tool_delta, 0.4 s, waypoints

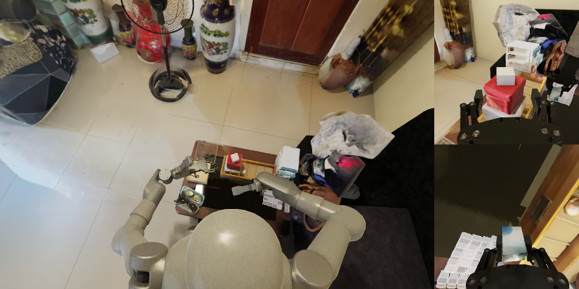R 225 1245 311, -1 98 18, -23 -18 96, 30. L -5 1106 409, 94 3 33, 33 0 -94, 68. Camera 1350, 1 91 42, 100 -1 0

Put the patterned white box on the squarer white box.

R506521466485518525495 L503500481500500500501
